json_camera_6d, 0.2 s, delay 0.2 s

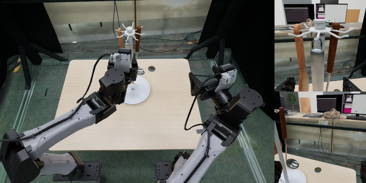R 234 -68 601, -33 -79 51, 95 -27 18, 93. L -43 -135 655, 13 -83 54, 99 12 -6, 58. Camera 861, -1 -53 -85
{"right": {"position": [0.234, -0.068, 0.601], "rotation": [-0.002, -0.542, -0.840, 0.945, -0.275, 0.175], "gripper": 0.093}, "left": {"position": [-0.043, -0.135, 0.655], "rotation": [0.014, -0.544, -0.839, 0.991, 0.120, -0.061], "gripper": 0.058}}

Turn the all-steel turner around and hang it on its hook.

{"right": {"position": [0.234, -0.068, 0.601], "rotation": [-0.001, -0.542, -0.840, 0.945, -0.274, 0.176], "gripper": 0.094}, "left": {"position": [-0.047, -0.147, 0.686], "rotation": [0.006, -0.537, -0.843, 0.976, 0.189, -0.113], "gripper": 0.056}}
